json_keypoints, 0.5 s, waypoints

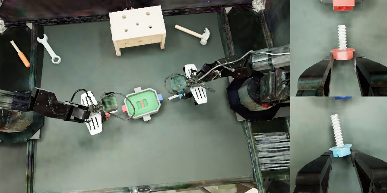R 34 -185 27, -7 39 -92, 99 17 0, 25. L -24 126 24, 9 -35 -93, -97 -23 0, 27. Camera -172 -24 810, 26 -2 -97, -9 -100 -1
{"right": {"points": [43.0, -232.0, 137.1, 12.1, -188.9, 27.0, 56.9, -181.1, 26.9]}, "left": {"points": [-33.9, 168.1, 136.3, -46.7, 120.8, 24.3, -0.5, 131.5, 24.5]}}

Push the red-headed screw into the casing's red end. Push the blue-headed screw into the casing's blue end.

{"right": {"points": [43.5, -221.8, 141.5, 18.6, -175.1, 32.5, 51.8, -169.4, 32.5]}, "left": {"points": [-32.3, 156.3, 141.3, -38.5, 107.9, 30.3, -5.6, 115.7, 30.2]}}
